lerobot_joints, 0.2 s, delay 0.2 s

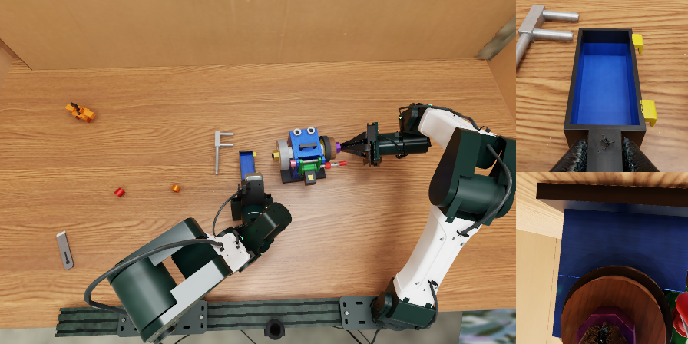R joints -15 133 89 -66 -68 63, 400 -200 87, 12 92 -37, -99 9 -11, 0. L joints -53 108 31 34 -49 -34, 314 51 45, 90 8 -44, 8 -100 -2, 16. Camera 62 39 785, 37 -2 -93, -3 -100 1
{"right_j1.pos": -14.6, "right_j2.pos": 133.0, "right_j3.pos": 89.4, "right_j4.pos": -66.1, "right_j5.pos": -68.0, "right_j6.pos": 62.5, "right_grip.pos": 0, "left_j1.pos": -53.3, "left_j2.pos": 108.1, "left_j3.pos": 31.3, "left_j4.pos": 33.8, "left_j5.pos": -49.2, "left_j6.pos": -34.2, "left_grip.pos": 18}

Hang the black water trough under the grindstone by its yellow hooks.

{"right_j1.pos": -9.3, "right_j2.pos": 129.3, "right_j3.pos": 83.3, "right_j4.pos": -58.4, "right_j5.pos": -71.6, "right_j6.pos": 71.0, "right_grip.pos": 0, "left_j1.pos": -53.3, "left_j2.pos": 108.1, "left_j3.pos": 31.3, "left_j4.pos": 33.8, "left_j5.pos": -49.2, "left_j6.pos": -34.2, "left_grip.pos": 0}
